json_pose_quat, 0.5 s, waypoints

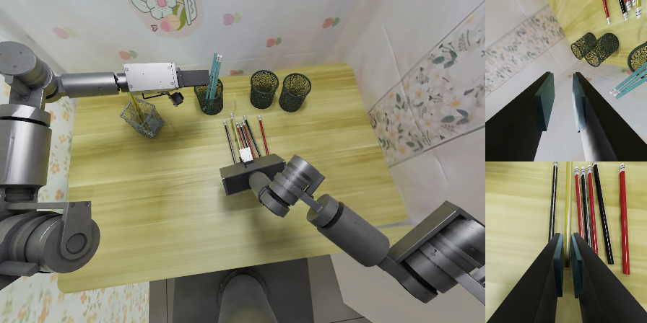R 438 -1 41, 53 14 -84, 26 -96 1, 7. L 574 99 239, 29 -92 -27, 49 39 -78, 19. Camera 251 28 640, 30 -4 -95, -2 -100 3
{"right": {"position": [0.438, -0.001, 0.041], "rotation": [0.034, -0.950, -0.129, -0.281], "gripper": 0.007}, "left": {"position": [0.574, 0.099, 0.239], "rotation": [0.271, 0.126, 0.788, -0.539], "gripper": 0.019}}

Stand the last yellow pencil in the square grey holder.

{"right": {"position": [0.462, -0.003, 0.099], "rotation": [0.054, -0.871, -0.200, -0.446], "gripper": 0.000}}
